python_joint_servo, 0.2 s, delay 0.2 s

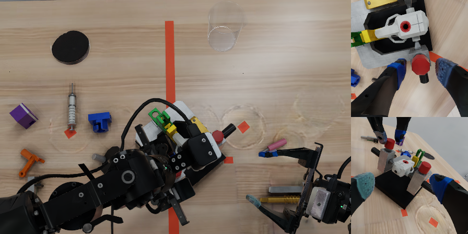R joints 19 48 -65 46 1 15 81, 236 -145 134, 35 94 -2, 89 -33 32, 69. L joints -40 -25 69 101 -41 2 71, 251 -11 126, 21 -30 -93, -91 -41 -7, 35. Camera 129 -4 816, 30 -1 -95, -4 -100 0
right.servo_j([0.332, 0.837, -1.141, 0.799, 0.026, 0.258, 1.411])
right.gripper.move(0.069)
left.servo_j([-0.692, -0.431, 1.210, 1.757, -0.710, 0.026, 1.245])
left.gripper.move(0.035)

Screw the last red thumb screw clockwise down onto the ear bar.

right.gripper.move(0.070)
left.servo_j([-0.589, -0.411, 1.189, 1.824, -0.580, 0.367, 1.268])
left.gripper.move(0.036)
